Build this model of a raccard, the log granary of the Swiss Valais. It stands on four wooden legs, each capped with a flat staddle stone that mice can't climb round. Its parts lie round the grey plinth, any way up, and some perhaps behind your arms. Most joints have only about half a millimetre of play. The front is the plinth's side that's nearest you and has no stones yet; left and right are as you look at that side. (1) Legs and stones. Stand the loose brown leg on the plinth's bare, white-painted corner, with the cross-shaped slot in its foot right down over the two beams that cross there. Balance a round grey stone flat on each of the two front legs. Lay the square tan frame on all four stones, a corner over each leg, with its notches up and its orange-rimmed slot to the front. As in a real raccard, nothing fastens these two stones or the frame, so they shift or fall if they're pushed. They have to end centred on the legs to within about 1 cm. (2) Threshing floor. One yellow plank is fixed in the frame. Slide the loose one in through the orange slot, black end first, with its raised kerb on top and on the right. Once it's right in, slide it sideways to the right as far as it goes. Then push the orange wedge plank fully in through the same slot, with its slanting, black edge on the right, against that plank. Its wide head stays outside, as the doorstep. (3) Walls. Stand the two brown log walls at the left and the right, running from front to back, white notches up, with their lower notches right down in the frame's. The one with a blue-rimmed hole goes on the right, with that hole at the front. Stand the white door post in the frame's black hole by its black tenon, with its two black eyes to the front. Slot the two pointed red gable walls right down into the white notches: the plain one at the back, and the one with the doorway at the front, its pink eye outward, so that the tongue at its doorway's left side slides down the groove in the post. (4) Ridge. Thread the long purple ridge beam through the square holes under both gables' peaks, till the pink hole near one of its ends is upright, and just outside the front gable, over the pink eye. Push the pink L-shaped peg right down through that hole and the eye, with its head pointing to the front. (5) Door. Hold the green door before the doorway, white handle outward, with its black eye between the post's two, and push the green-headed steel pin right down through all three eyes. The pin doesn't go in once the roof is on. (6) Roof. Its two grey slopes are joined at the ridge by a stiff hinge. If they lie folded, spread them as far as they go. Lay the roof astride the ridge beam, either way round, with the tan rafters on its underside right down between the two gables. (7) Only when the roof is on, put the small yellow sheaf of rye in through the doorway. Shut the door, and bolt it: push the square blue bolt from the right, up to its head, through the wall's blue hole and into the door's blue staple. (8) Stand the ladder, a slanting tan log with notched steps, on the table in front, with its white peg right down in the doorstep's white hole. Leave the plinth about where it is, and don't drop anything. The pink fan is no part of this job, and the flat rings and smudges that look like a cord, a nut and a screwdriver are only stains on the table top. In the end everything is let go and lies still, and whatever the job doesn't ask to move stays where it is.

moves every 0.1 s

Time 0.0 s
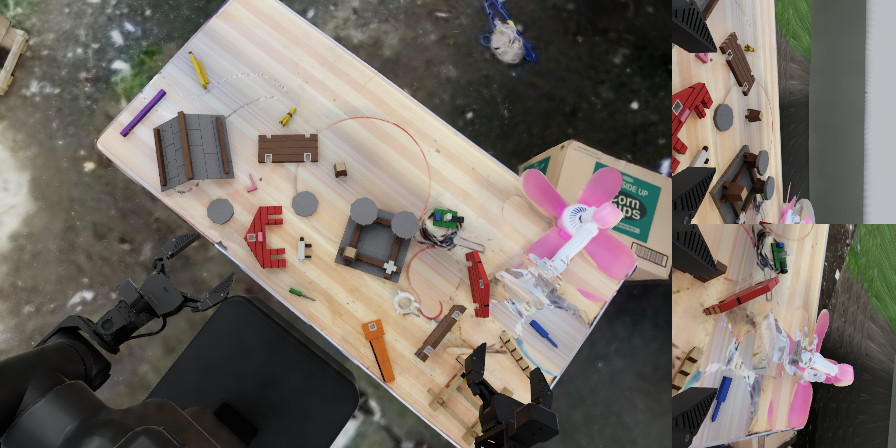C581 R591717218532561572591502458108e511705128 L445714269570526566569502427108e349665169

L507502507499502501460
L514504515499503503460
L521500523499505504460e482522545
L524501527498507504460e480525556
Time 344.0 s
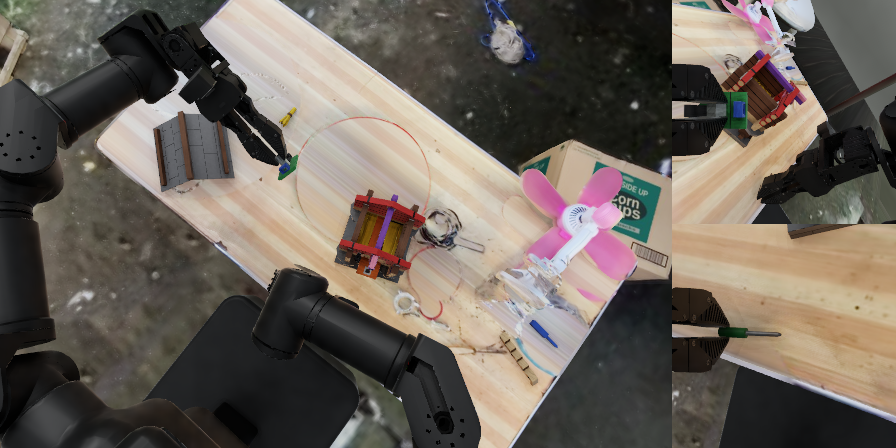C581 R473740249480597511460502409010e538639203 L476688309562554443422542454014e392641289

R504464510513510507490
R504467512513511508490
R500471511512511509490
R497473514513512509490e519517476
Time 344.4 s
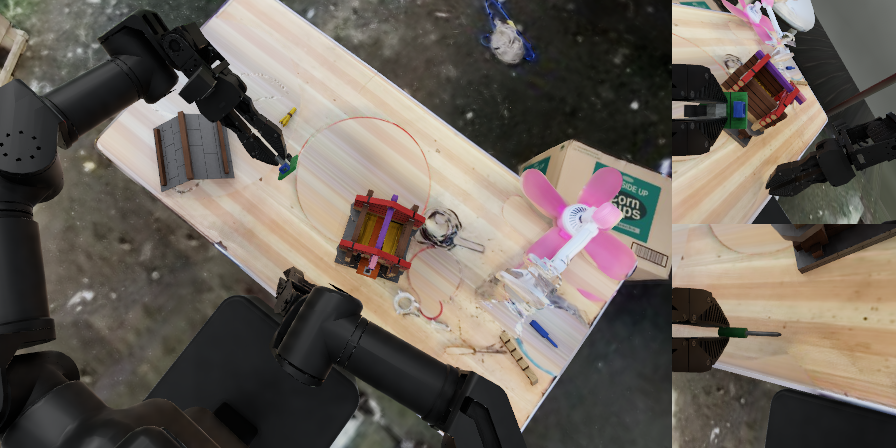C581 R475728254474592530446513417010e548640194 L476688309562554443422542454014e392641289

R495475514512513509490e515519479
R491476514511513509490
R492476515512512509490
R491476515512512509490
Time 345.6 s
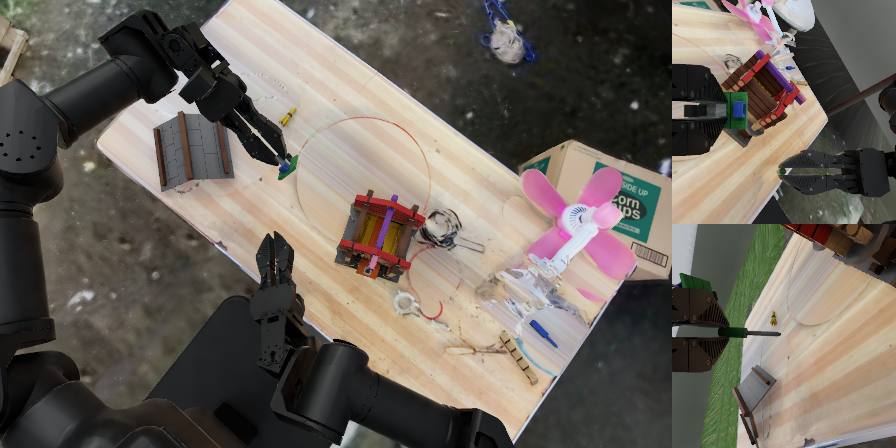C581 R472697273488546588406522475010e554663175 L476688309562554443422542454014e392641289

R513488498513512504490
R519493493512511504490
R523494490512510503490
R529498486512509502490
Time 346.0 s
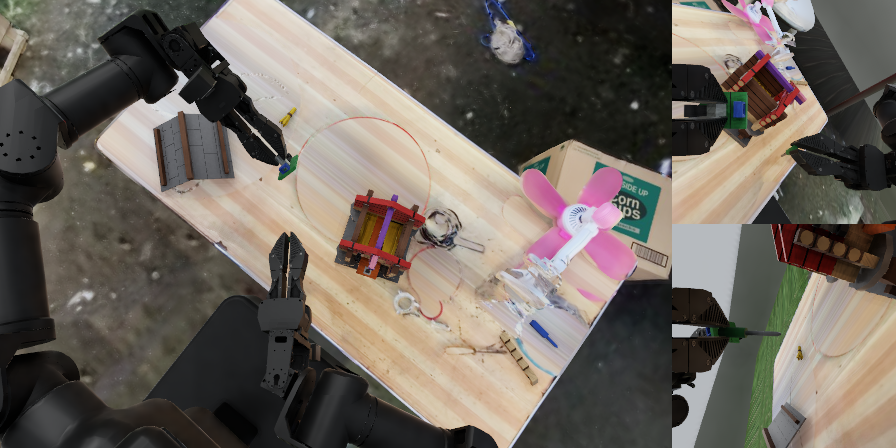C581 R482691272501526597402521496010e555670165 L476688309562554443422542454014e392641289

R530499485512508502490
R519504489506505501490
R518503489505504501490
R527496488510506501490
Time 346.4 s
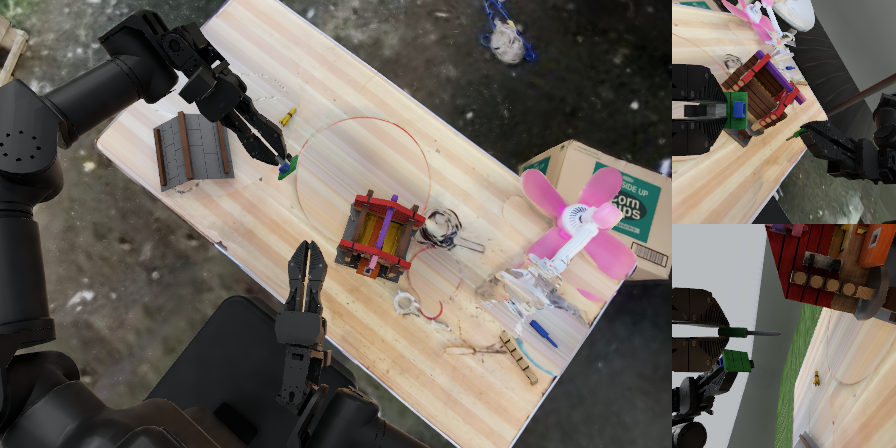C581 R490689268508513599402519505010e557672154 L476688309562554443422542454014e392641289

R522502489506505501490e500506473
R522503490507505502490e498506476
R530493491512508502490
R522502492506506501490
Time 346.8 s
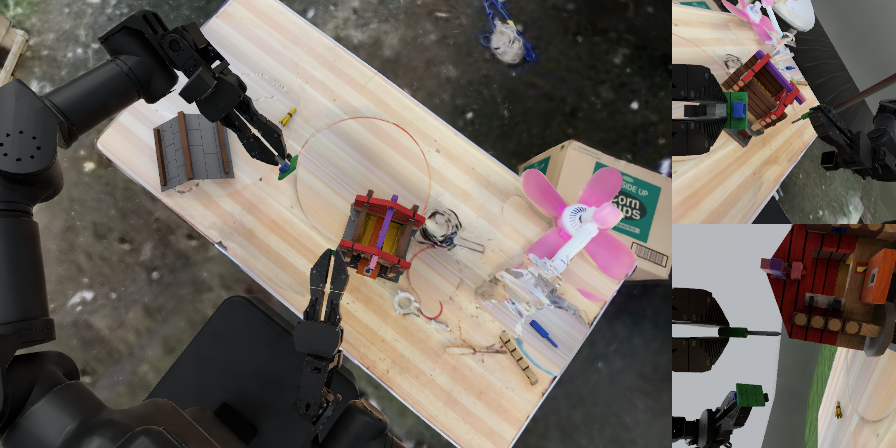C581 R503687264518498598403515518010e557674143 L476688309562554443422542454014e392641289

R518499495506505502490
R520491497510506503490
R520495497508506502490
R517500499508506503490
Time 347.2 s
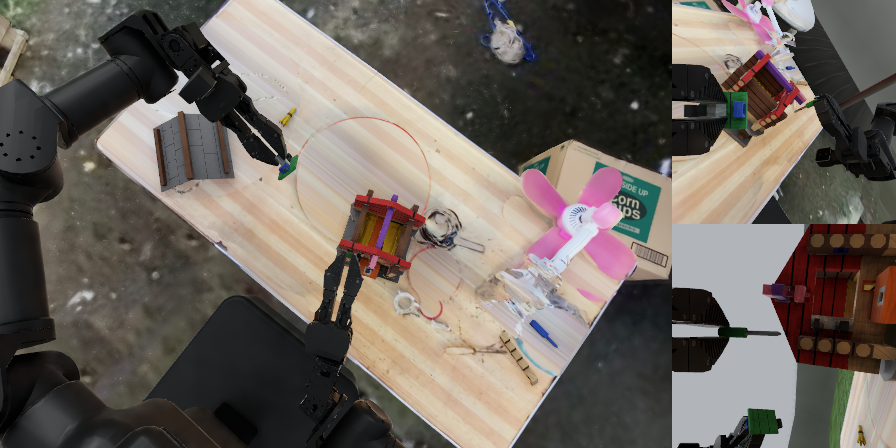C581 R510683263525486596404509527010e556675140 L476688309562554443422542454014e392641289

R515503501509506503490
R510507501506505502490
R505509501502503501490
R501509501
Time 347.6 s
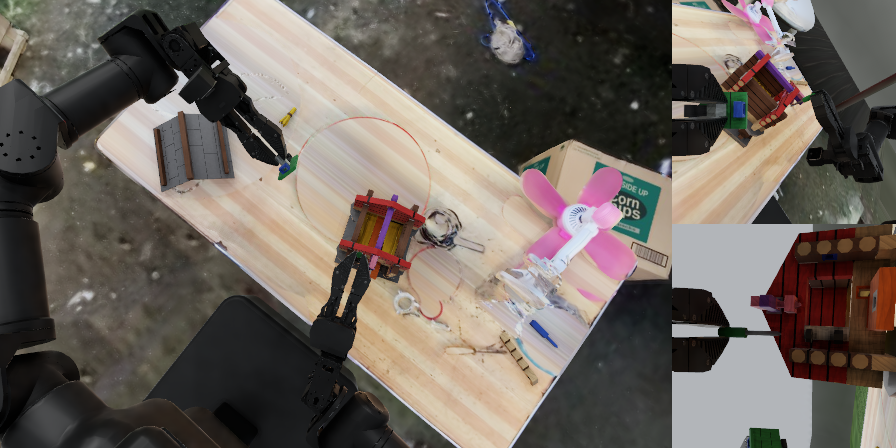C581 R514685263531480593406504532010e553679141 L476688309562554443422542454014e392641289

R500508500
R500508500501500501490
R500509500
R500510500
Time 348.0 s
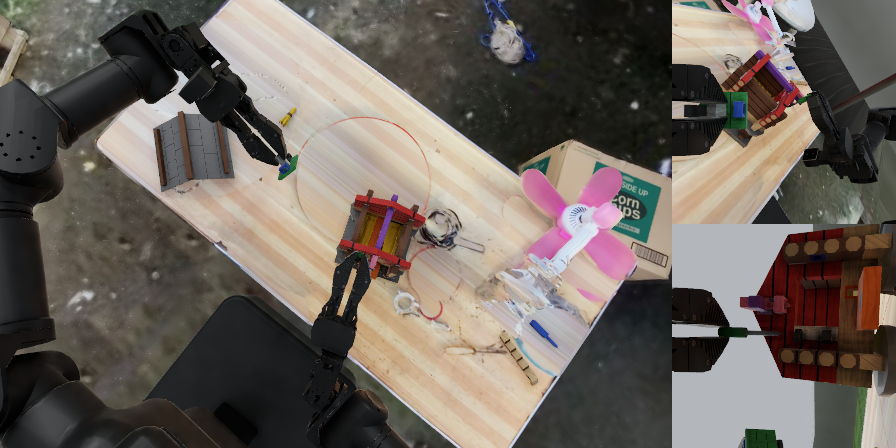C581 R514688263531479592406503533010e552680141 L476688309562554443422542454014e392641289

R499506500
R499504500
R499502500
R499502500
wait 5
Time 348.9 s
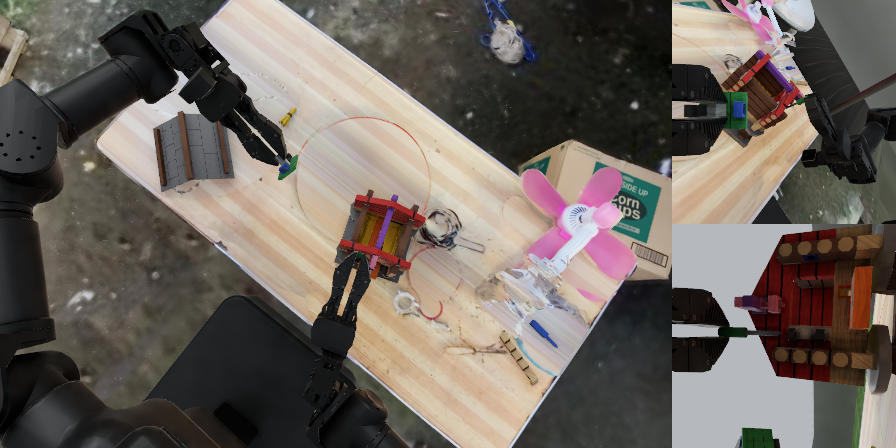C581 R514689263531479593406503533010e552681141 L476688309562554443422542454014e392641289

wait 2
L504504490502501497490
L507508481503503494490
L503510473506505490490
L500512469509506488490
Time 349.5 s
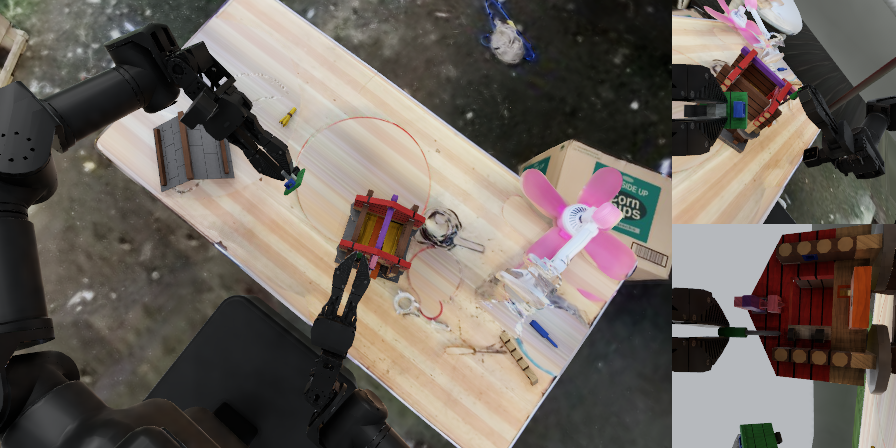C581 R514689263531479593406503533010e552681141 L479692300565551444425555463014e389641288

L492510471511508489490
L489505475513508490490
L487500480515508491490
L486497481515508492490
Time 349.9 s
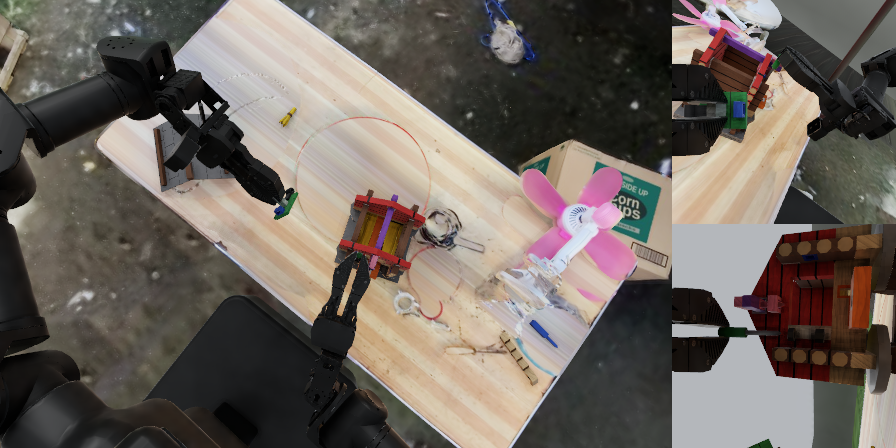C581 R514689263531479593406503533010e552681141 L474696290565555447429569485014e381640286

L489497481514509491490
L490499480513510490490
L496501478511511489490
L500504476508511488490
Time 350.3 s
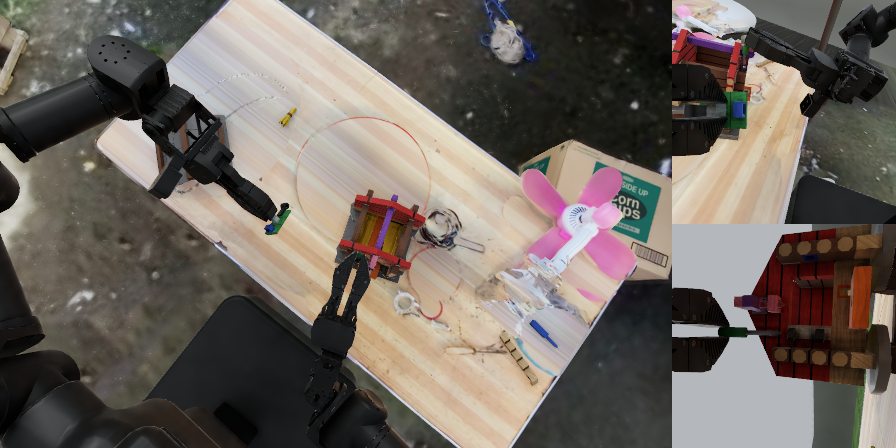C581 R514689263531479593406503533010e552681141 L471698281565555448440579509014e375640285

L511507473502510486490
L518510473497509486490
L513508482497506492490
L516507486495504492490
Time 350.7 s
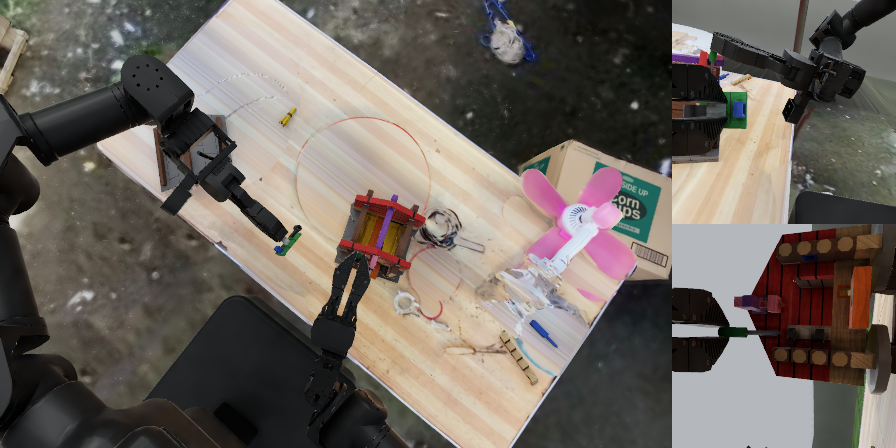C581 R514689263531479593406503533010e552681141 L477701272567543439455588513014e380645286

L523510484493504488490
L520511483494504491490
L519510484494503491490
L524510482492503488490
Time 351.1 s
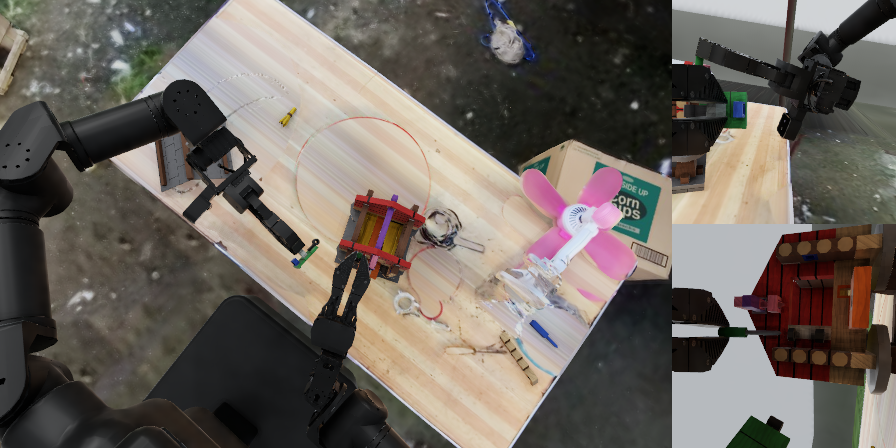C581 R514689263531479593406503533010e552681141 L485705265569526432471595507014e388652286

L522510483493503491490
L520510483495503491490
L522511481495502488490
L521512478495503489490
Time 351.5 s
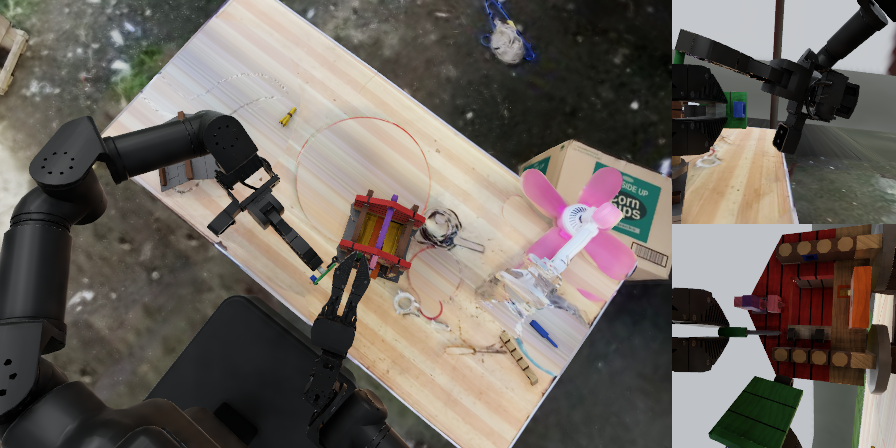C581 R514689263531479593406503533010e552681141 L494710257568510427486599500014e397660285

L516511482498503491490e517510497
L514508488500502492490e513506498
L508509489501502494490
L508506491500502495490
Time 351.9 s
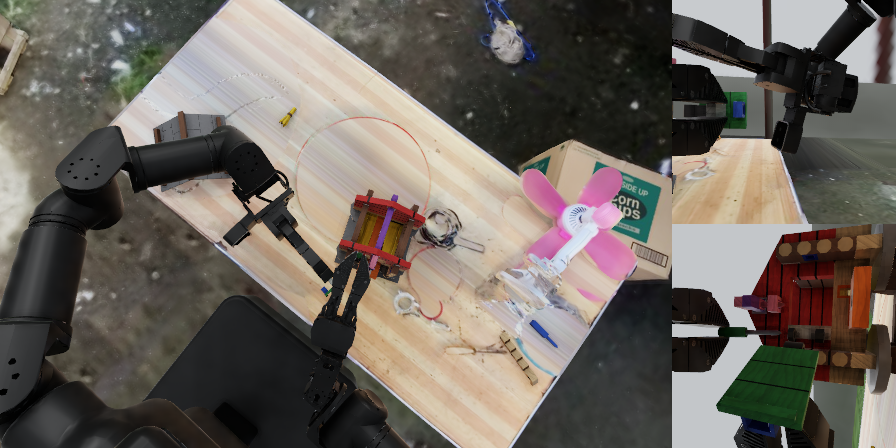C581 R514689263531479593406503533010e552681141 L499714252566502425497600500014e403664284

L505504493500501496490
L505501500
L502501506
L504500508
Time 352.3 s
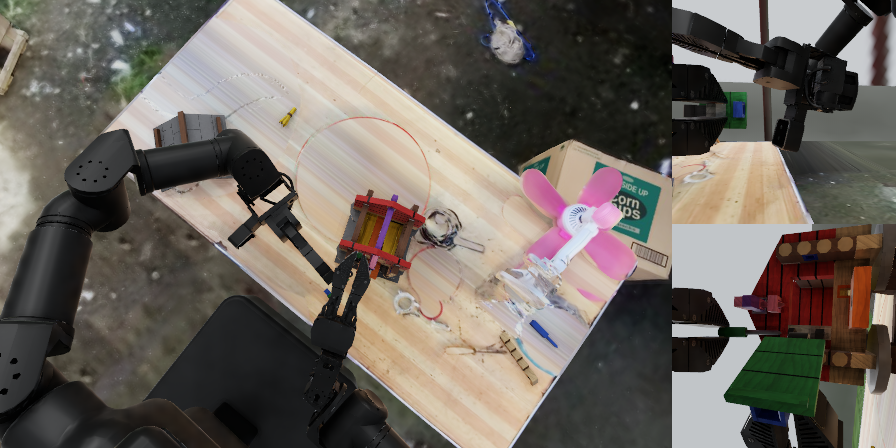C581 R514689263531479593406503533010e552681141 L501714252566500425500600500014e405665283

L504499508
L504500507500501499490
L503501506
L502500504
